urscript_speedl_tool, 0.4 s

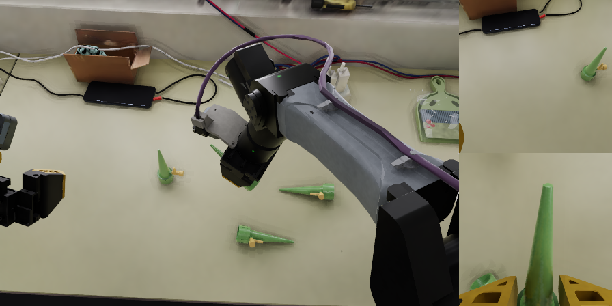R 16 591 345, -27 96 12, 50 3 86, 22. L -283 478 280, 27 61 75, 95 -3 -32, 93. Camera 699, 0 84 54, 100 0 0

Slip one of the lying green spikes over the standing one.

speedl(in_tool([0.092, -0.020, 0.016, 0.13, 0.60, -0.16]), a=5) # right
rq_move(247) # right
speedl(in_tool([-0.021, -0.017, 0.002, -0.07, 0.16, 0.04]), a=5) # left
rq_move(0) # left
